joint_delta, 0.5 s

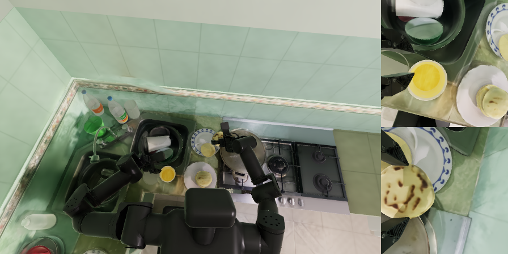R joints -40 -19 35 -76 -56 67 -25, 560 -121 72, 42 13 -90, 30 -95 0, 92. L joints 3 67 -21 -129 9 53 -48, 316 267 107, 10 -31 -95, -94 -34 1, 39. Camera 49 57 1353, 42 3 -91, 10 -99 2

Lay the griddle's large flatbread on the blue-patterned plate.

R443640567688579390535483 L379413369616391700488485
